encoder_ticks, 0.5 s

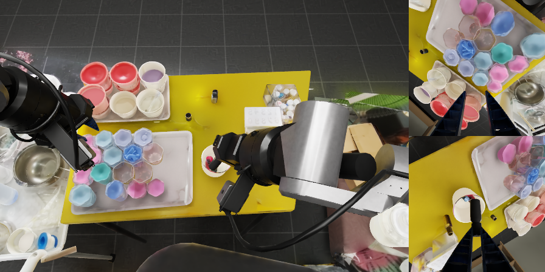R joints -100 -63 77 -123 96 -59 9, 368 -4 147, 28 38 -88, 10 90 42, 11. L joints -80 104 -63 -118 -71 -71 3, 350 302 164, 20 -17 -97, -74 62 -26, 31. Camera 137 0 716, 42 8 -91, 19 -98 0
911,1329,2921,643,3137,1372,2149,11,1143,3230,1328,700,1235,1239,2086,31

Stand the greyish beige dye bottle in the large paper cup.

874,1423,2974,574,3412,1289,2015,4,1143,3230,1328,700,1235,1239,2086,31
